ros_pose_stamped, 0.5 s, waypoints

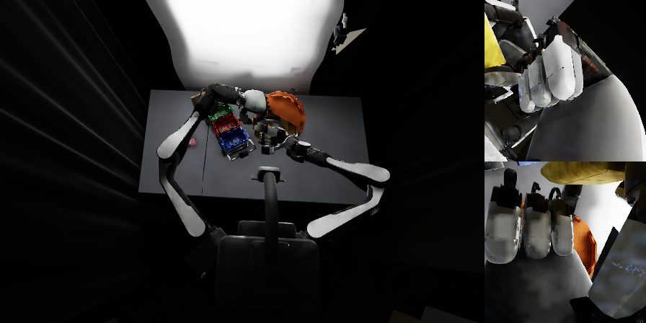R 452 7 206, 50 82 27, -41 -5 91, 44, tips 30 110 76, 33 40 82, 25 75 10, 40 75 -2, 55 74 -17. L 473 17 228, -67 -24 -70, 28 -96 6, 16, tips 35 -94 67, 35 -50 70, 16 -73 11, 30 -72 -4, 44 -72 -18. Camera -34 59 1192, 31 0 -95, 5 -100 2
right_pose: {position: {x: 0.4524, y: 0.0067, z: 0.2056}, orientation: {x: 0.066, y: 0.602, z: 0.721, w: 0.336}}
right_gripper: {position: 0.0444}
right_thumb: {thumb_x: 0.0300, thumb_y: 0.1100, thumb_z: 0.0758}
right_index: {index_x: 0.0325, index_y: 0.0399, index_z: 0.0820}
right_middle: {middle_x: 0.0248, middle_y: 0.0749, middle_z: 0.0099}
right_ring: {ring_x: 0.0401, ring_y: 0.0747, ring_z: -0.0017}
right_little: {little_x: 0.0550, little_y: 0.0742, little_z: -0.0175}
left_pose: {position: {x: 0.4729, y: 0.0171, z: 0.2278}, orientation: {x: 0.915, y: 0.118, z: -0.376, w: 0.083}}
left_gripper: {position: 0.0164}
left_thumb: {thumb_x: 0.0351, thumb_y: -0.0938, thumb_z: 0.0675}
left_index: {index_x: 0.0346, index_y: -0.0503, index_z: 0.0698}
left_middle: {middle_x: 0.0163, middle_y: -0.0728, middle_z: 0.0110}
left_ring: {ring_x: 0.0305, ring_y: -0.0724, ring_z: -0.0035}
left_little: {little_x: 0.0440, little_y: -0.0719, little_z: -0.0177}

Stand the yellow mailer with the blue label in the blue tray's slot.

right_pose: {position: {x: 0.4515, y: 0.0075, z: 0.2057}, orientation: {x: 0.062, y: 0.607, z: 0.717, w: 0.338}}
right_gripper: {position: 0.0595}
right_thumb: {thumb_x: 0.0295, thumb_y: 0.1132, thumb_z: 0.0760}
right_index: {index_x: 0.0325, index_y: 0.0386, index_z: 0.0823}
left_pose: {position: {x: 0.4729, y: 0.0171, z: 0.2278}, orientation: {x: 0.915, y: 0.115, z: -0.377, w: 0.084}}
left_gripper: {position: 0.0000}
left_thumb: {thumb_x: 0.0351, thumb_y: -0.0942, thumb_z: 0.0675}
left_index: {index_x: 0.0346, index_y: -0.0502, index_z: 0.0698}
